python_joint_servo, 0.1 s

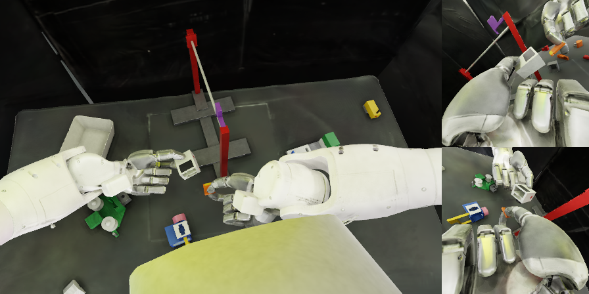R joints 100 -43 -27 120 83 -45 3, 354 24 170, 38 89 -27, 47 7 88, 2, tips -42 -91 191, -40 -97 191, -27 -77 97, -7 -79 92, 11 -86 81. L joints 100 -40 -50 79 54 33 -29, 432 73 179, -12 -95 27, -16 -25 -95, 25, tips -47 76 195, -48 112 195, -27 78 98, -5 80 94, 13 86 84. Camera 171 32 800, 41 -7 -91, -17 -99 0
right.servo_j([1.742, -0.749, -0.473, 2.088, 1.441, -0.789, 0.045])
right.gripper.move(0.002)
right.move_thumb(-0.042, -0.091, 0.191)
right.move_index(-0.040, -0.097, 0.191)
right.move_middle(-0.027, -0.077, 0.097)
right.move_ring(-0.007, -0.079, 0.092)
right.move_little(0.011, -0.086, 0.081)
left.servo_j([1.751, -0.690, -0.871, 1.385, 0.948, 0.569, -0.508])
left.gripper.move(0.025)
left.move_thumb(-0.047, 0.076, 0.195)
left.move_index(-0.048, 0.112, 0.195)
left.move_middle(-0.027, 0.078, 0.098)
left.move_ring(-0.005, 0.080, 0.094)
left.move_little(0.013, 0.086, 0.084)

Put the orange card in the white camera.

right.servo_j([1.892, -0.580, -0.570, 2.064, 1.276, -0.812, 0.041])
right.gripper.move(0.000)
right.move_thumb(-0.043, -0.090, 0.192)
left.gripper.move(0.000)
left.move_ring(-0.005, 0.079, 0.094)
